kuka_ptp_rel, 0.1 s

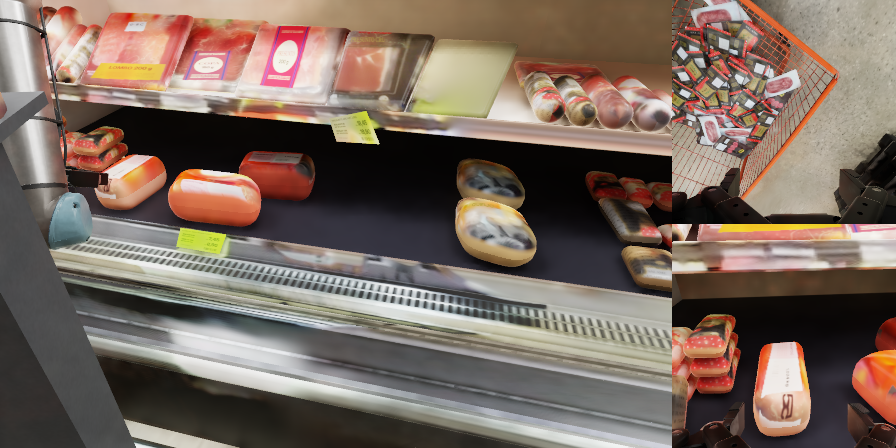R joints 10 7 116 -269 -122 200, 70 -696 110, -40 -78 -48, -89 45 0, 88. L joints 72 -126 111 -102 -81 -16, 379 312 796, 47 1 -88, 0 100 2, 87. Camera -295 124 508, -12 -82 -55, -99 14 0

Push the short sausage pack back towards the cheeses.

R: PTP_REL {A1 -0.85, A2 -0.59, A3 0.55, A4 1.13, A5 0.39, A6 1.20}
